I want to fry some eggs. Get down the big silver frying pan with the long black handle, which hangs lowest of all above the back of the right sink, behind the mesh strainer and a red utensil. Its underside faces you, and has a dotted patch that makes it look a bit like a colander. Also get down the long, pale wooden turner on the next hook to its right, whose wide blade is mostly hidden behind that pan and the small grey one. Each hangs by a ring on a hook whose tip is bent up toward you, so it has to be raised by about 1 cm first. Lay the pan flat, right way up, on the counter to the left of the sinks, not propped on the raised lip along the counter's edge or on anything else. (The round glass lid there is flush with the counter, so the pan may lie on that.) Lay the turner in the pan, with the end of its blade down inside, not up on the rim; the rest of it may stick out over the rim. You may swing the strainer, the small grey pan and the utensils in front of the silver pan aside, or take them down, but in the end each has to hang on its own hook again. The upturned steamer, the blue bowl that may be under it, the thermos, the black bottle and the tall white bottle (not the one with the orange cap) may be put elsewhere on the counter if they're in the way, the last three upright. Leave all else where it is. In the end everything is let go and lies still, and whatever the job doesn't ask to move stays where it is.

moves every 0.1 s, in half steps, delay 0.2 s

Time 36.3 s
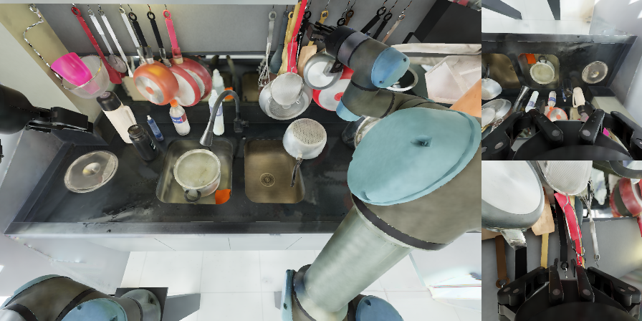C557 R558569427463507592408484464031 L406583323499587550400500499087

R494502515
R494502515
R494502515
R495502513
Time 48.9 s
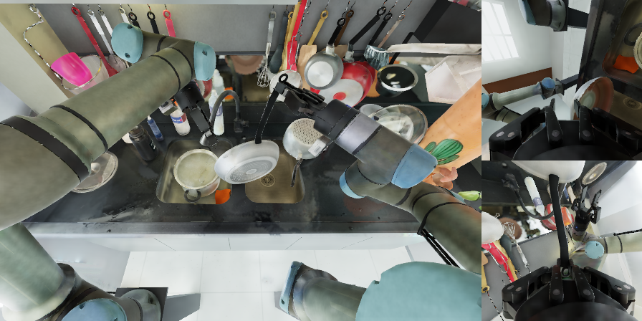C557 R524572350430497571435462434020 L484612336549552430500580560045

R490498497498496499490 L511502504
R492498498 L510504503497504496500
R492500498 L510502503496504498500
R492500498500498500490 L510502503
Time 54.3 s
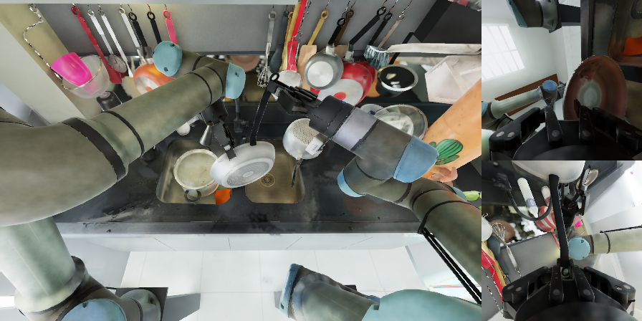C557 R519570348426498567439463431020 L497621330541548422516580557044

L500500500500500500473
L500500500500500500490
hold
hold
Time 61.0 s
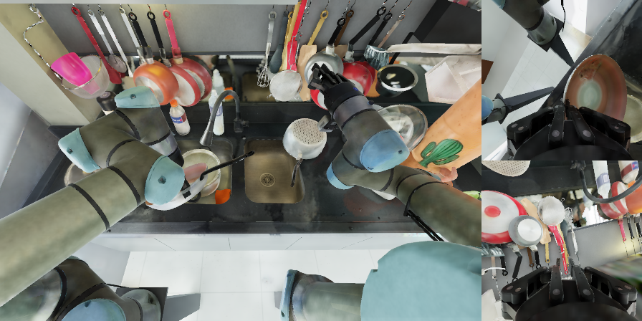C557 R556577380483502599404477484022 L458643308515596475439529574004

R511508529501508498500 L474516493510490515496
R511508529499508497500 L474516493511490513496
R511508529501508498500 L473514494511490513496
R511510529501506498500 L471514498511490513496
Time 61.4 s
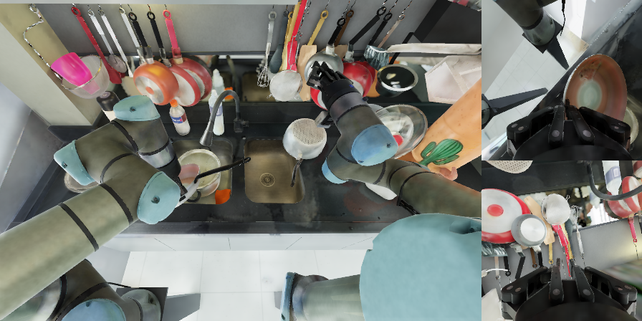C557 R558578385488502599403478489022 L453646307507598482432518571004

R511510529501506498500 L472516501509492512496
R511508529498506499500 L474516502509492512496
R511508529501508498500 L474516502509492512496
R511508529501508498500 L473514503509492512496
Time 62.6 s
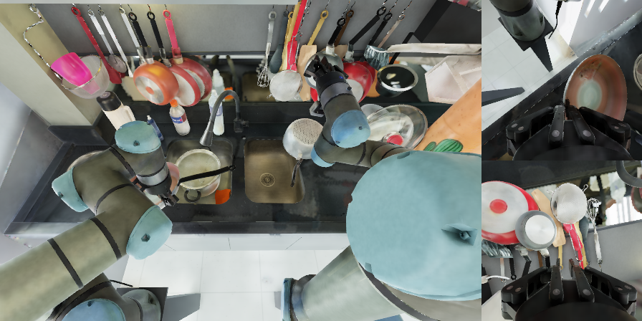C557 R563582401501502600402481501022 L438655308487599497421491561004

R503502531500504500500 L474514511507492508496
R503502531 L473514512507494508496
R503502531501504498500 L473516512507494508496
R503502531 L473516512507494508496
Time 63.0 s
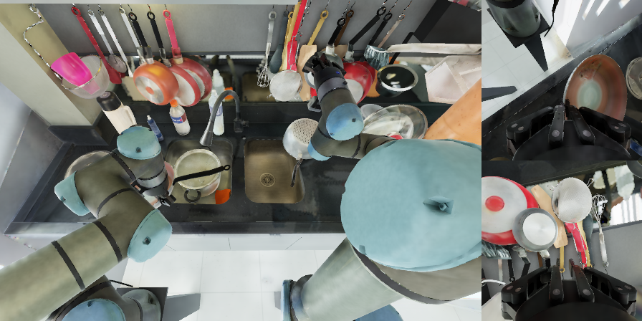C557 R564583407503502600402481503022 L434657310482598501419485557004

R503502531 L473516512506494510496
R503500531500502500500 L474514513505494507496
R501500519 L473514515505494507496
R500500509 L472514514507494508496
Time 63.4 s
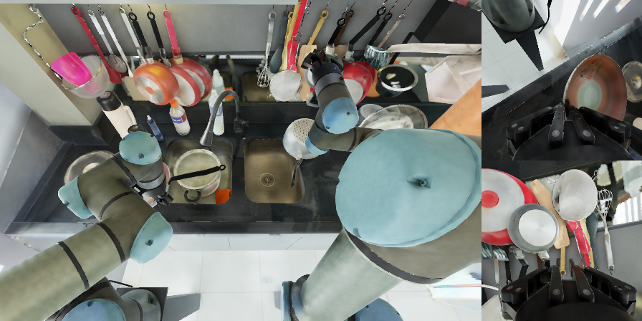C557 R564583413504501600402481505022 L429660312477597503418479553004

L472516514507494508496
L472516514507494508496
L473516515505494507496
L472514514506494510496
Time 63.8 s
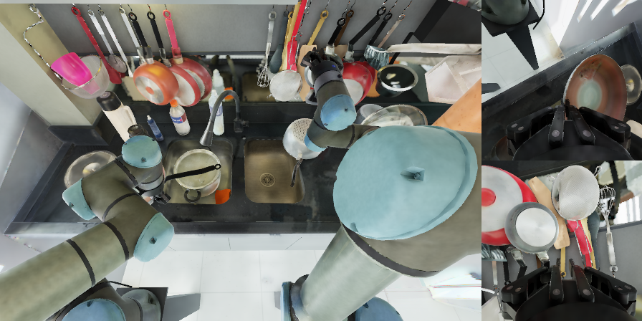C557 R564583414505501600402481505022 L424663315472596506417473549004

L473516512507494508496
L475514512505494507496
L475514512505494507496
L474512513505494507496
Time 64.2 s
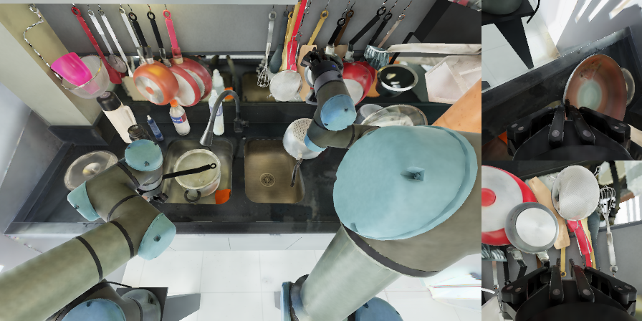C557 R564583414505501600402481505022 L419666317467594508417467545004

L474514513507496508496
L474516513505496507496
L475520512505496507496
L476520510504496505496
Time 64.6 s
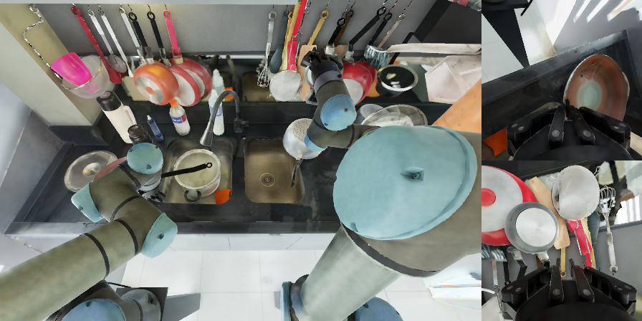C557 R564583414505501600402481505022 L415669319462592510418462542004

L485514506
L488512505
L489514503501498503496
L486518504
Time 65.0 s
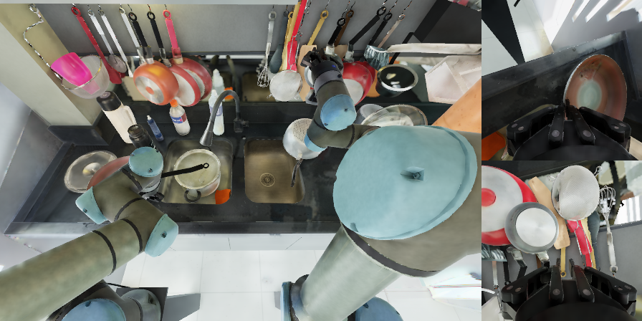C557 R564583414505501600402481505022 L412672320460591511418460540004

L489516503
L490514501
L491514500
L493514501
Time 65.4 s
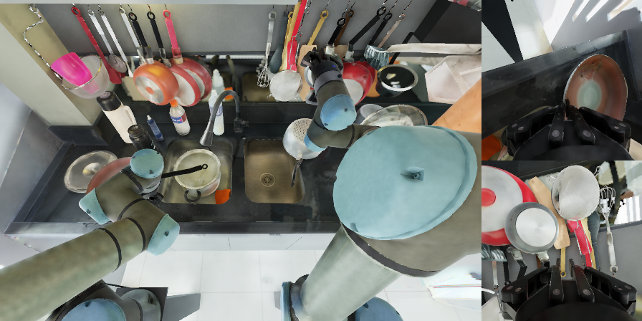C557 R564583414505501600402481505022 L410675321459591511418459539004

L495512502
L495510502
L495510502
L495510502
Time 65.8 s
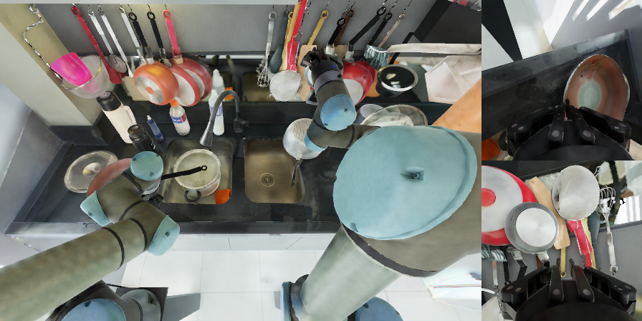C557 R564583414505501600402481505022 L410677321459591511418459539004

L495508502
L495506502
L496506500
L496504500
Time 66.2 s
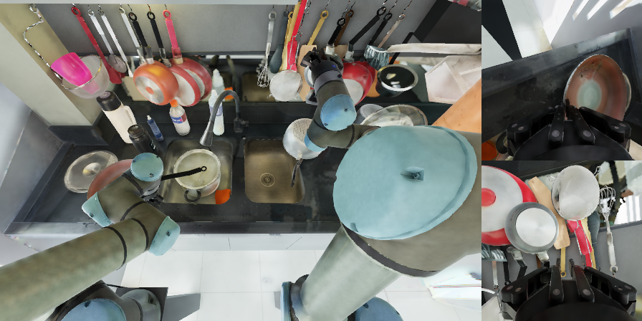C557 R564583414505501600402481505022 L409679321459591511418459539004

L496504500
L496502503
L497504501
L497504501
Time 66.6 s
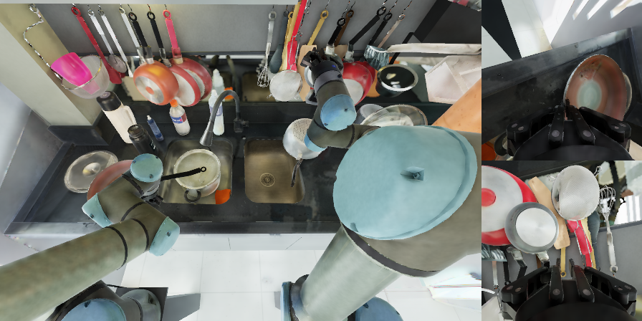C557 R564583414505501600402481505022 L408679321459591511418459539004

L497506501
L496506503
L495504502
L496504500
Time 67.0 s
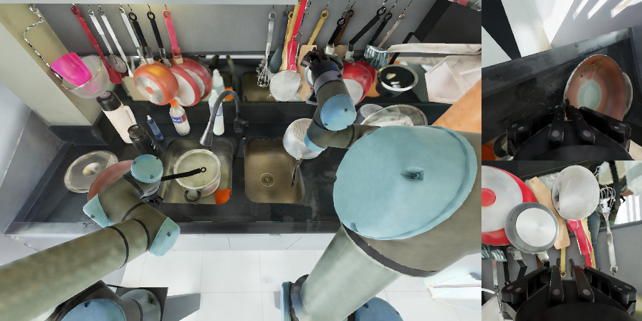C557 R564583414505501600402481505022 L408680321459591511418459539004

L496504500
L497504501
L497504501
hold
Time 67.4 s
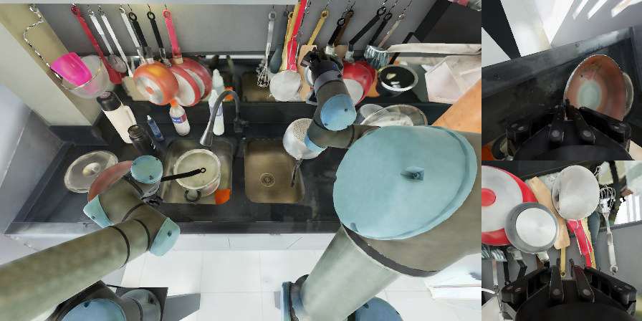C557 R564583414505501600402481505022 L408681321459591511418459539004

hold
hold
hold
L499502502504500502496
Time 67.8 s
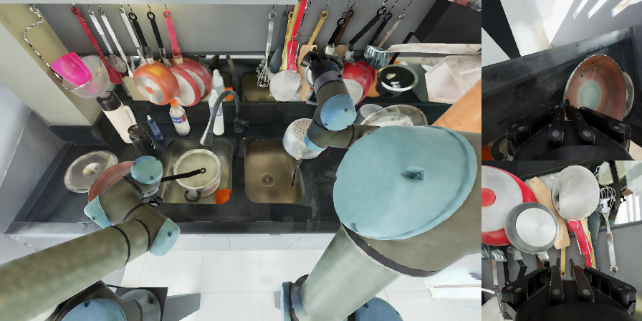C557 R564583414505501600402481505022 L408682321459591511418458539004

L499506502
L499510502
L500510500502500501496
L500506500
hold
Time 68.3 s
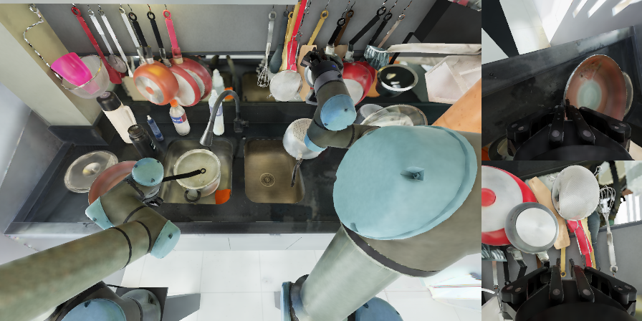C557 R564583414505501600402481505022 L407683321459590512418457538004

L500502500500500500522
L500502500500500500522
L501502498500500500521
L501500498500500500509
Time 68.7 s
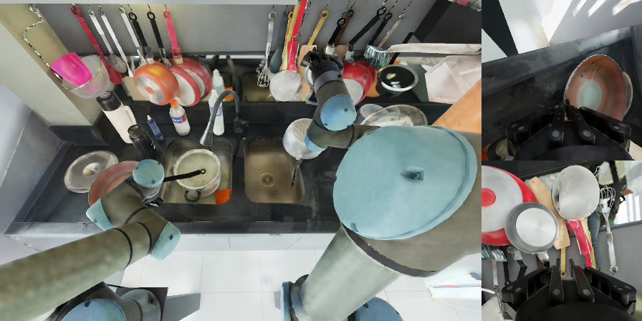C557 R564583414505501600402481505022 L407683321458590513418457538016

hold
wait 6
L504490500
L508480498
L513472498
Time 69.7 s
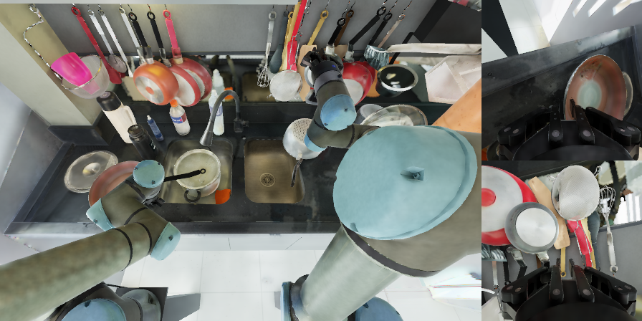C557 R564583414505501600402481505022 L408683321458590513418457538025

L513472498
L513470498
L513470498
L512468500
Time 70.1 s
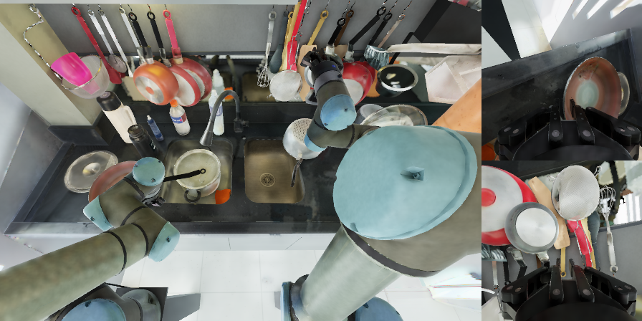C557 R564583414505501600402481505022 L410678320458590513418457538025

L510470499
L510470499
L510472499
L506480501
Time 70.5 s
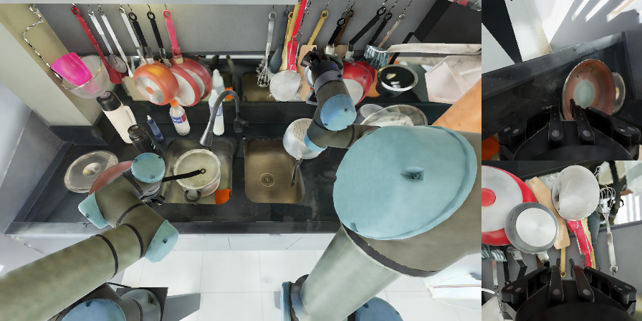C557 R564583414505501600402481505022 L411673319458590513418457538025

L502490501
hold
hold
hold
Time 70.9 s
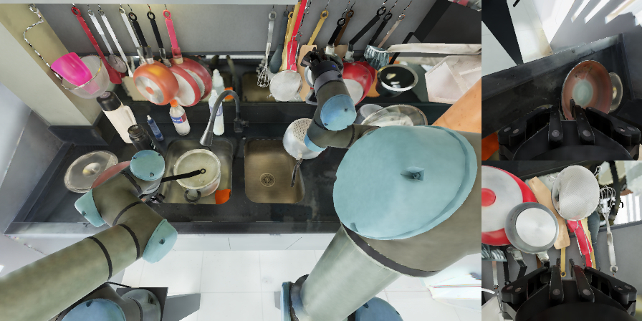C557 R564583414505501600402481505022 L412670319458590513418457538025

R501500510
R500500521
R501500530
R501500532
R502500533
R501502532
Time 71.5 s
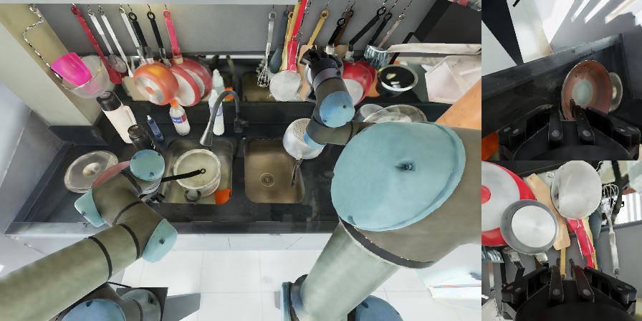C557 R565583418505501600402481505022 L412670319458590513418457538025

R501502530
R501502530
R503500531
R502500533
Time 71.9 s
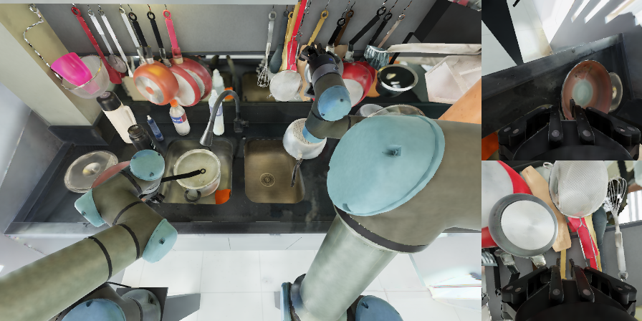C557 R565583424505501600402481505022 L412670319458590513418457538025

R502500533
R501500532
R503502531
R501500530
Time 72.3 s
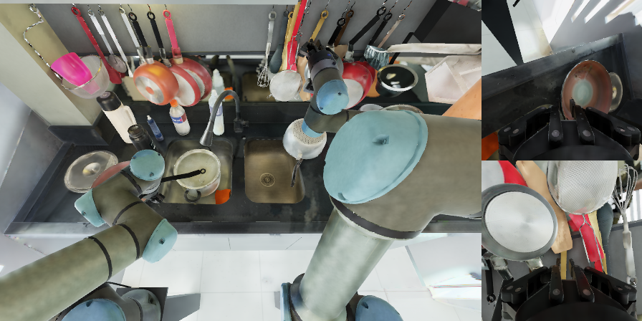C557 R565583430505501600402481505022 L412670319458590513418457538025

R503500520
R502500517
R502502517
R501502519
